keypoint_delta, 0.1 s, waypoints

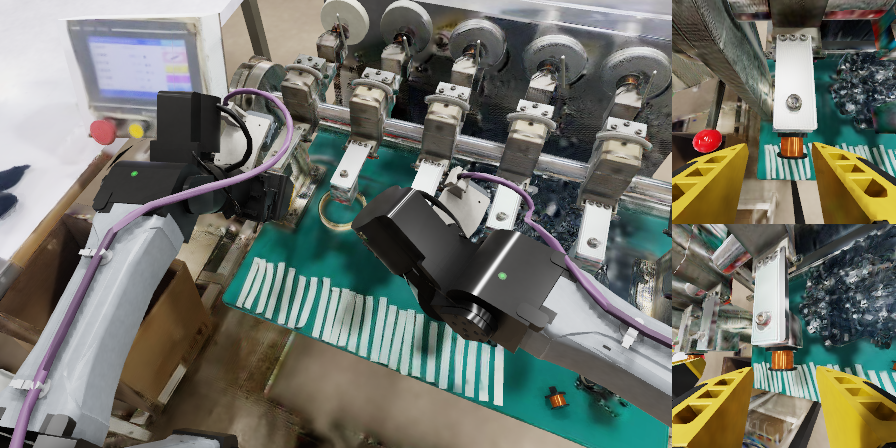R 46 525 306, -10 69 72, 80 48 -35, 57. L -154 527 400, 22 77 59, 93 1 -36, 58. Camera 754, -7 85 53, 100 9 0

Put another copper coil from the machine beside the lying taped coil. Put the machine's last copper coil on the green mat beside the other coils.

R498500503498497504506501501 L502499497509501491502504498
